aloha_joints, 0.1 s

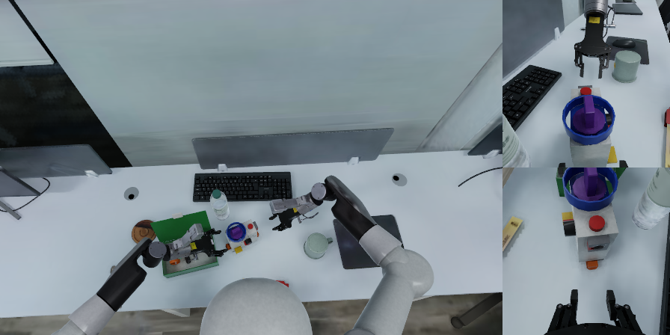R joints 74 42 -84 -71 34 5 69, 457 -89 110, -12 66 -74, 97 22 4, 37. L joints -35 67 58 -106 -47 13 -35, 393 122 112, 29 -80 -53, -94 -34 1, 69. Camera 55 -5 1252, 50 0 -87, -4 -100 -2
[-0.617, 1.171, 1.007, -1.851, -0.822, 0.225, -0.609, 0.99, 1.289, 0.737, -1.473, -1.243, 0.596, 0.086, 1.196, 0.53]

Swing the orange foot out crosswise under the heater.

[-0.617, 1.171, 1.007, -1.851, -0.822, 0.225, -0.609, 1.00, 1.290, 0.662, -1.511, -1.190, 0.558, 0.072, 1.199, 0.52]
